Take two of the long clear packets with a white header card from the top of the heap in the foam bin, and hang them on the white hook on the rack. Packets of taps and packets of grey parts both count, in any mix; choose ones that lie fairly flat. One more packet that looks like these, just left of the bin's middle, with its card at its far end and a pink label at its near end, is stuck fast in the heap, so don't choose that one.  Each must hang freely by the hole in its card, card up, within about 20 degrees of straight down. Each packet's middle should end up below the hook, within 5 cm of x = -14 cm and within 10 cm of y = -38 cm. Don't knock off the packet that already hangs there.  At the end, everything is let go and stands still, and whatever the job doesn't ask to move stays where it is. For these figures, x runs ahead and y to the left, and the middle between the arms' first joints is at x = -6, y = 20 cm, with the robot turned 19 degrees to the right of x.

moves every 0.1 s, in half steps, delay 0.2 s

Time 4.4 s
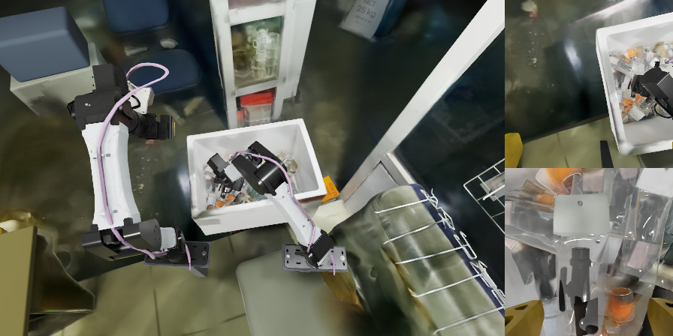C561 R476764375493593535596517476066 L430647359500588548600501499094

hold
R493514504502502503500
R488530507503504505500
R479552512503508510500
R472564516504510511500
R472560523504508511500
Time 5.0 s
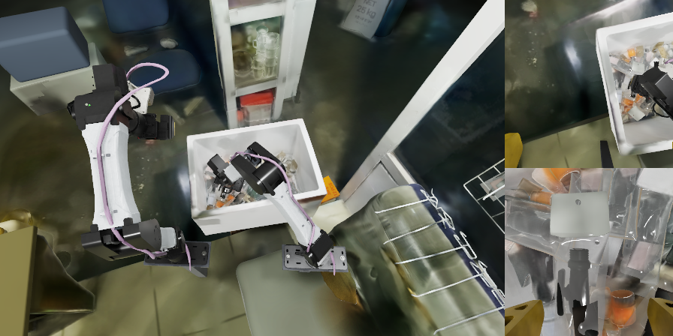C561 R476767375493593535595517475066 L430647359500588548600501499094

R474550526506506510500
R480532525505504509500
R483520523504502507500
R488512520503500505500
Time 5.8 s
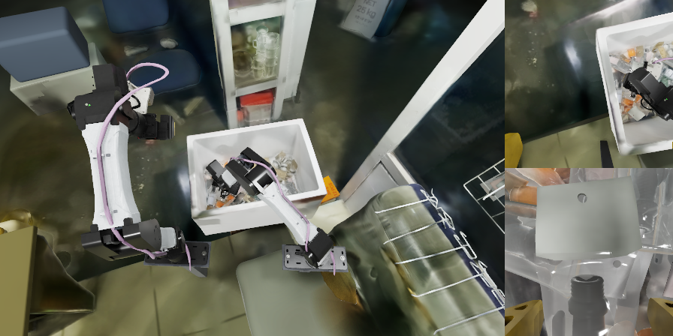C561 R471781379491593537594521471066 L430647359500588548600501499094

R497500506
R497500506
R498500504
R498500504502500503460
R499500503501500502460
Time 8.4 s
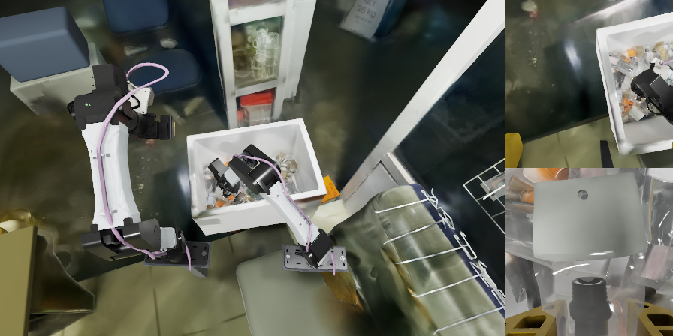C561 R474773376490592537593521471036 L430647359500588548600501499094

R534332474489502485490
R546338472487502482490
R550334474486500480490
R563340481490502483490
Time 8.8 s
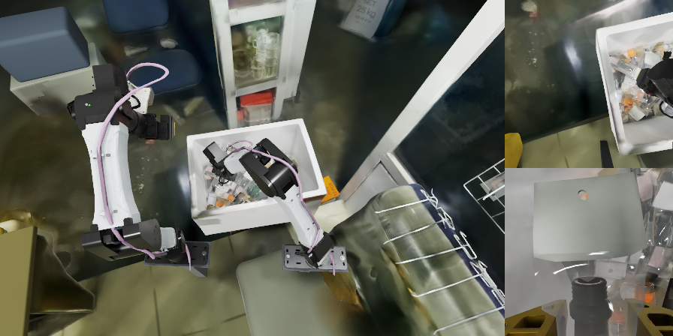C561 R472745379486590541592527472036 L430647359500588548600501499094

R581346484492506486490
R616372482497512490490
R636394481499514494490
R660418474504518500490
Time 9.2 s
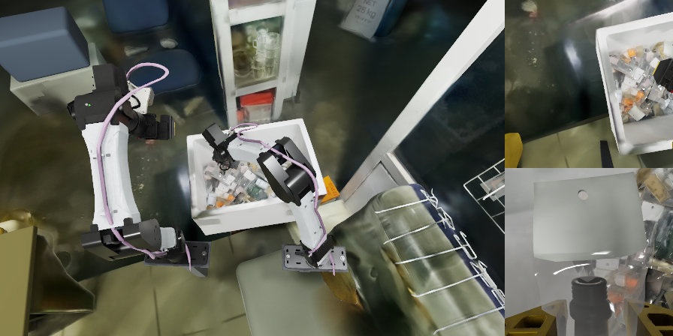C561 R476722379489591540593524471036 L430647359500588548600501499094

R669438469506518503490
R666444464513518507490
R654438468519518510490
R641432464525518511490
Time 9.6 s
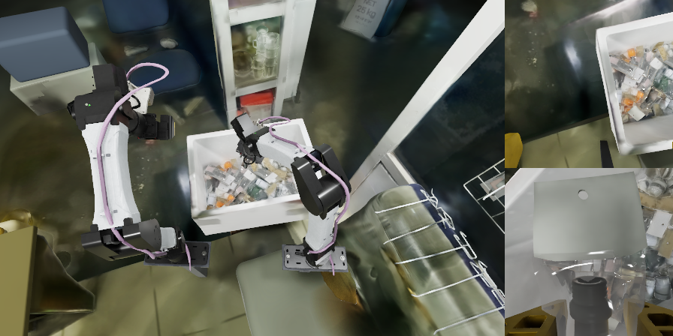C561 R503707378493589545588527460036 L430647359500588548600501499094

R635430463528518509490
R632432453531518506490
R633434443531518503490
R630436433533520497490
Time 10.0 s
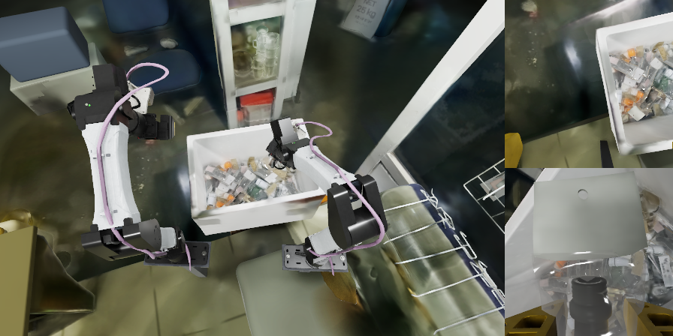C561 R525699375495583555581536453036 L430647359500588548600501499094

R627436428536522494490
R619436419536522487490
R616436412536524482490
R609436404535526476490
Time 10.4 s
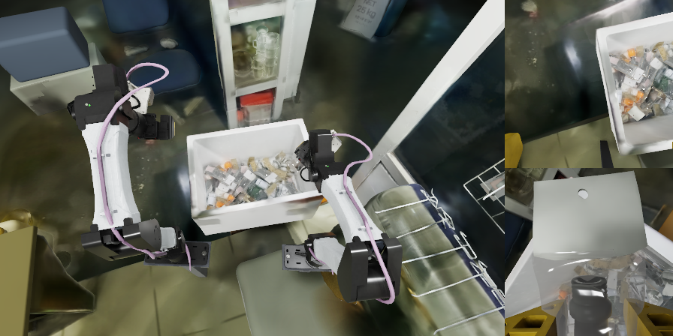C561 R551687365506569572572548449036 L430647359500588548600501499094

R602440396529528470490
R594444390523530464490
R586446385519532457490
R578446382513536449490
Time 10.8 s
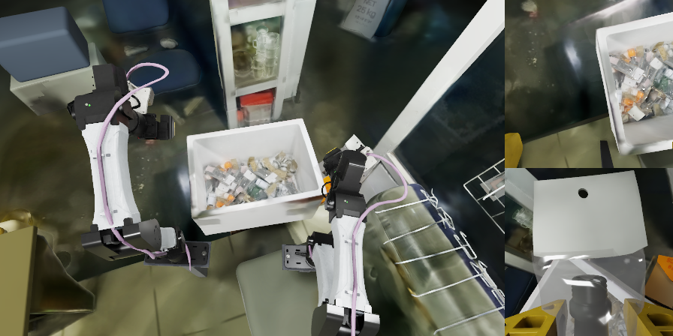C561 R572672351529546584568552448036 L430647359500588548600501499094

R569448383508538445490
R560442386502540439490
R553438387496542436490
R540434397488542431490
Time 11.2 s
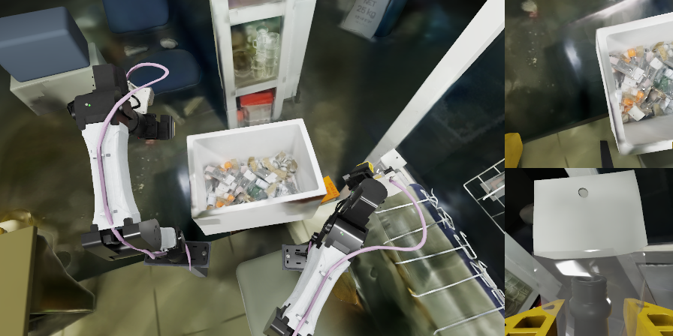C561 R589658331561522576564542436036 L430647359500588548600501499094

R533426408483540429490
R517430433480528436490
R512434447479522443490
R498450476482508455490
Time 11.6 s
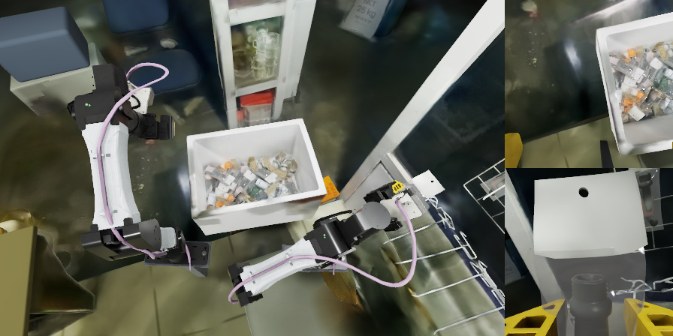C561 R600647310587501549548520415036 L430647359500588548600501499094

R490462494483500466490
R484476509490494478490
R485486511494494485490
R488496507498496492490
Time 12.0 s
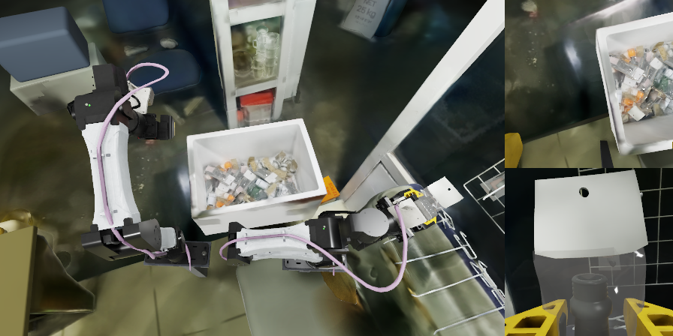C561 R603641303591488539539504408036 L430647359500588548600501499094

R491502505
R491506505
R491508505
R493506504
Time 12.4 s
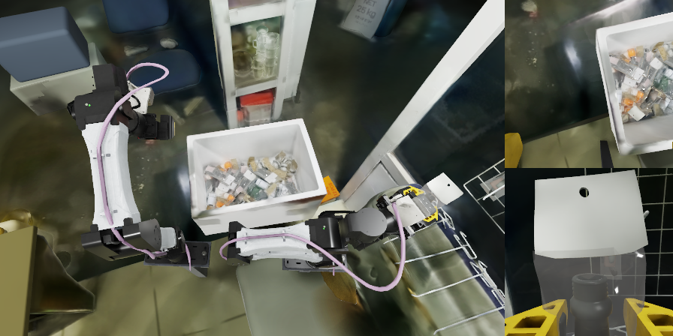C561 R602638303590484540541500409036 L430647359500588548600501499094

R495504503
R498506501
R500506500
R501506502
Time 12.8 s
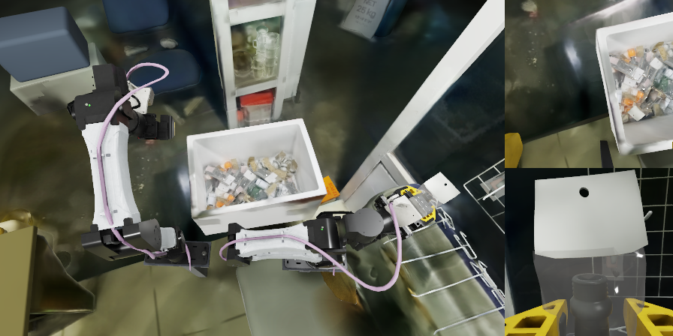C561 R601638304589482541542499409036 L430647359500588548600501499094

R502504499
R502504499
R502504496
hold
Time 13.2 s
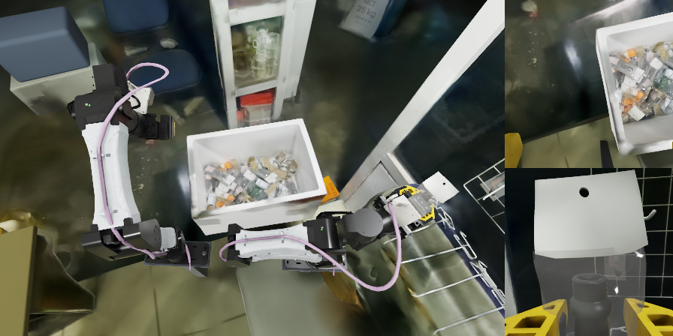C561 R601638304589482542543499410036 L430647359500588548600501499094

hold
hold
hold
hold
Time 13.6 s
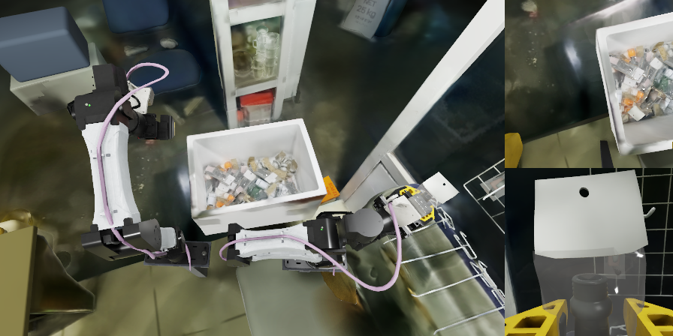C561 R601639304589483542542499409036 L430647359500588548600501499094

R509502495
R519504489
R540506477501498502490
R552504475500492500490
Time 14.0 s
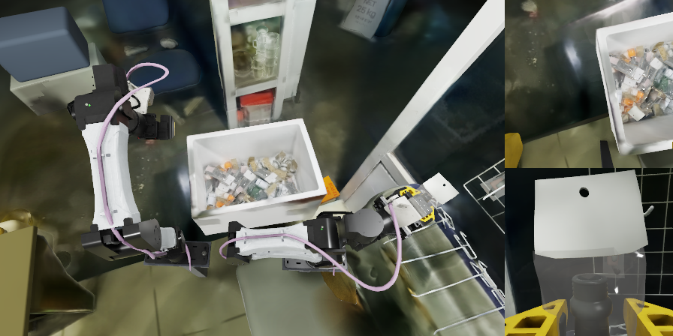C561 R602639303590483541541499409036 L430647359500588548600501499094

R540498485499488498490
R529488498499484494490
R518476504496484489490
R521478500496488489490
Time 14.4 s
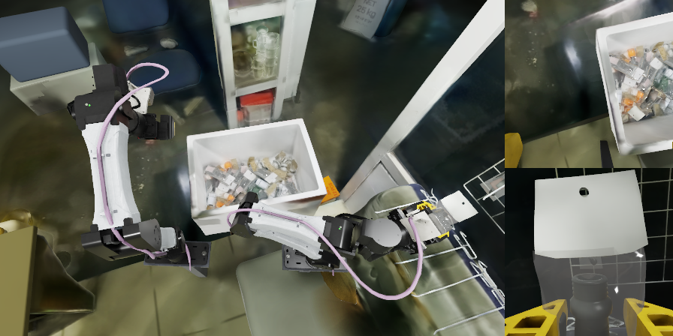C561 R610644296592488537537504407036 L430647359500588548600501499094

R523488492498494492490
R516490496498496492490
R513486499498496492490
R514486501496498493490
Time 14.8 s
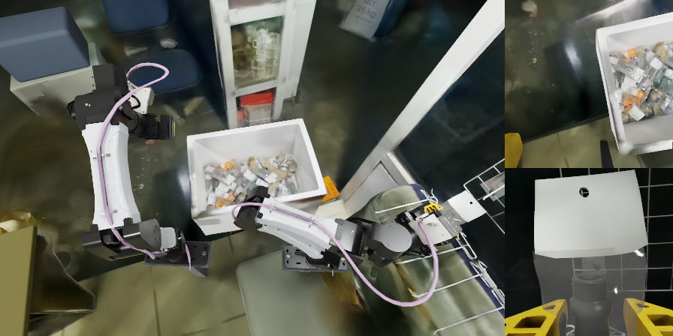C561 R614643296590487542542502409036 L430647359500588548600501499094

R518490499
R518490499
R515486503497500495490
R512484505498500492490
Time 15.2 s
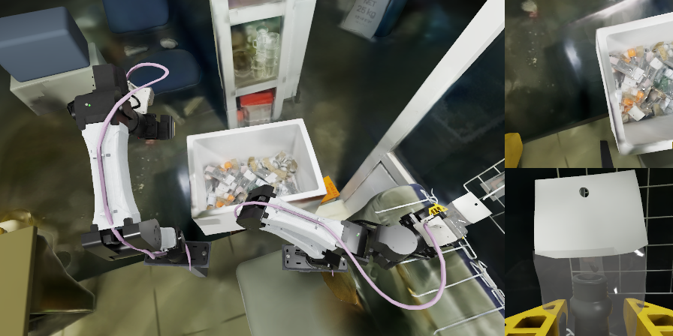C561 R616643295589487543543502410036 L430647359500588548600501499094

R508482502498502492490
R506482499498504492490
R503484498496504493490
R503486498497504495490
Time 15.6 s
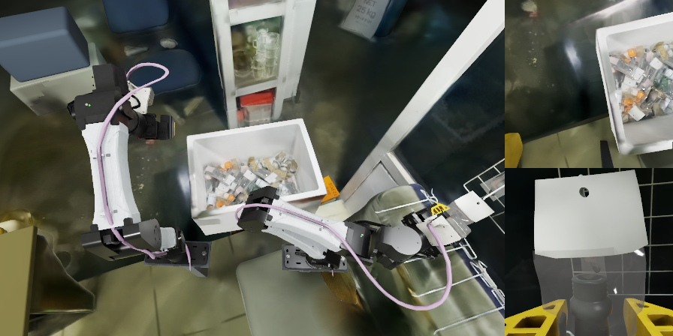C561 R618643296589487544545503411036 L430647359500588548600501499094

R503486498497504495490
R503486498497504495490
R502486499497502495490
R502486499
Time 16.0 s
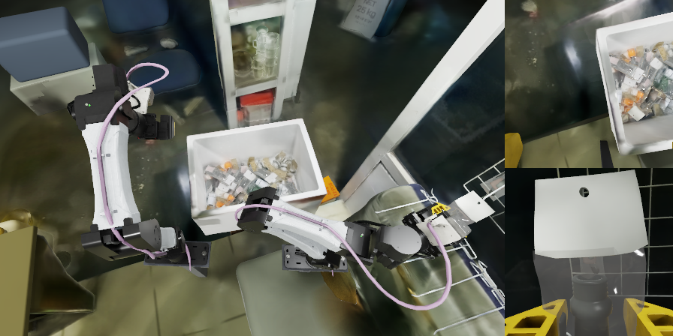C561 R618643296589486543544502410036 L430647359500588548600501499094

R500486500
R498488501
R498492501
R498496501
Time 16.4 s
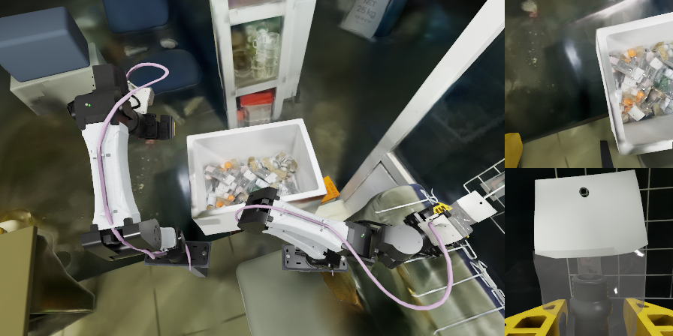C561 R619642295589486543543501410036 L430647359500588548600501499094

hold
hold
hold
hold
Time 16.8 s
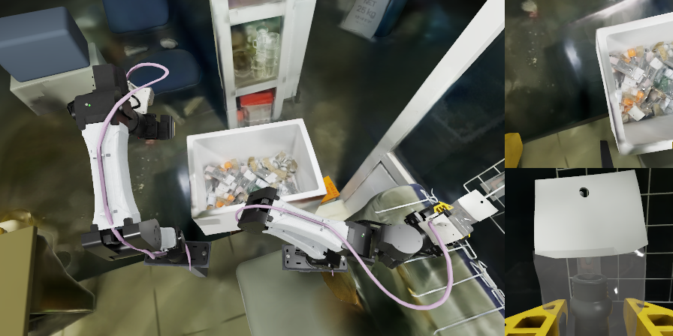C561 R618641295589485543543500410036 L430647359500588548600501499094

R499500503
R500500504
R500500504
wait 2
R502504499
R502504499
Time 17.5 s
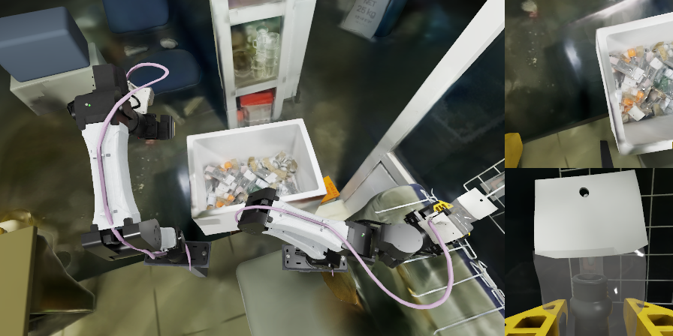C561 R618641296589484543544499410036 L430647359500588548600501499094

R502504499
R502504499
R502504499
hold
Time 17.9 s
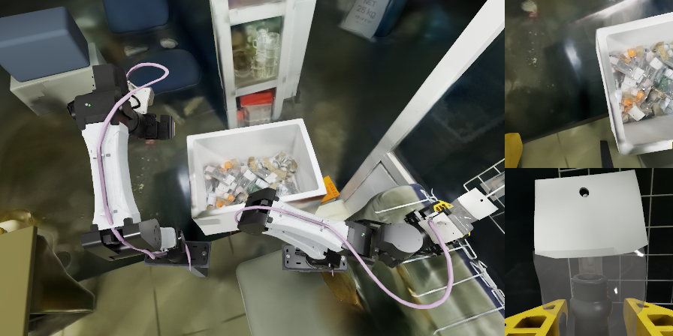C561 R618641296589484543544499410036 L430647359500588548600501499094

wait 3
R501500502
R504500502
R504500502
R505500502
R505500502
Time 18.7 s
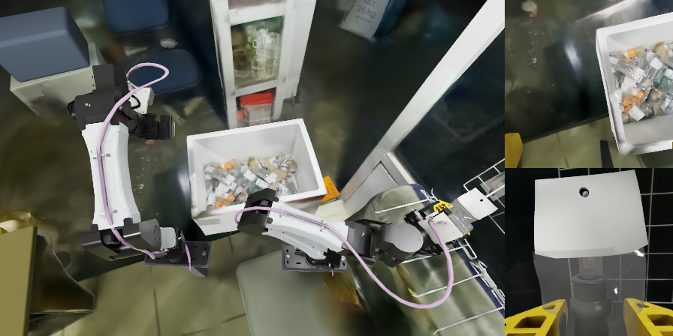C561 R619641296589485543544500410036 L430647359500588548600501499094

R505500502
R505500502
R507500501
R508500502
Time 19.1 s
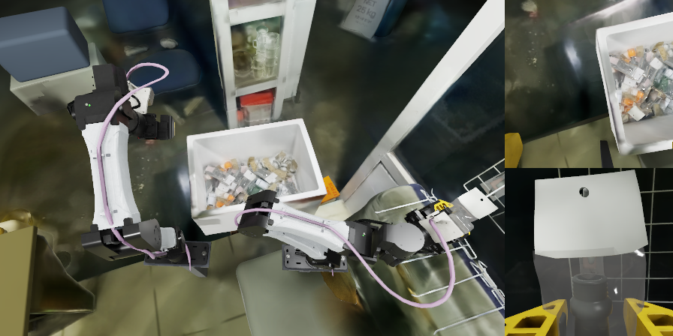C561 R619642297589485543544500410036 L430647359500588548600501499094

R511504503
R512506505
R514506504501502497490
R515504506
